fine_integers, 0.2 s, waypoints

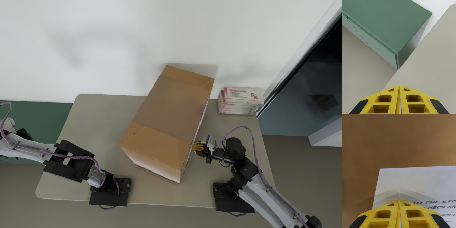R 156 -97 200, 35 90 -27, 93 -36 0, 0. L 136 655 261, 51 41 -75, 64 -77 1, 0. Camera -128 6 938, 53 2 -85, 4 -100 1
15569,-9744,20025,-17075,-11698,-13043,0,13610,65491,26105,-25809,-9368,-9754,0

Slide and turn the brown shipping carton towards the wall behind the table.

13622,-6560,22426,-15714,-11379,-13677,0,13598,65479,26100,-25809,-9365,-9754,0
